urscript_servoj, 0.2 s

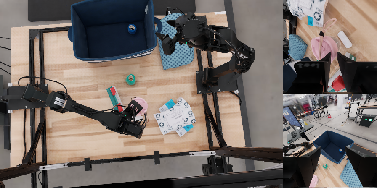R joints -10 75 119 -74 24 25, 121 -196 491, 55 70 -46, 71 -68 -18, 65. L joints -25 138 127 -66 -27 26, -145 -41 112, 33 -37 -87, -58 65 -50, 14. Camera -298 -73 1479, 18 -2 -98, -9 -100 0
servoj([-0.1714, 1.3089, 2.0755, -1.2943, 0.4243, 0.4439]) # right
rq_move(46) # right
servoj([-0.4387, 2.4050, 2.2200, -1.1560, -0.4679, 0.4602]) # left
rq_move(210) # left

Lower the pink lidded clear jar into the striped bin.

rq_move(44) # right
servoj([-0.4307, 2.3809, 2.2179, -1.1428, -0.4519, 0.4827]) # left
rq_move(255) # left
